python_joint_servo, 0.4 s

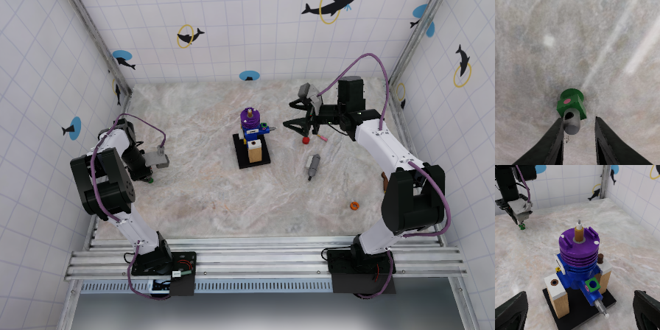R joints 11 92 71 -16 -56 -31, 383 -97 260, 30 90 -32, 95 -32 0, 75. L joints 17 104 68 -56 0 83, 295 402 44, -2 0 -100, -91 -42 2, 22. Camera -174 2 945, 49 4 -87, 0 -100 -4
right.servo_j([0.193, 1.599, 1.246, -0.271, -0.985, -0.538])
right.gripper.move(0.075)
left.servo_j([0.303, 1.815, 1.192, -0.978, -0.001, 1.453])
left.gripper.move(0.022)

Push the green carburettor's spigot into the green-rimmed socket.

right.gripper.move(0.074)
left.servo_j([0.301, 1.822, 1.178, -0.932, 0.000, 1.459])
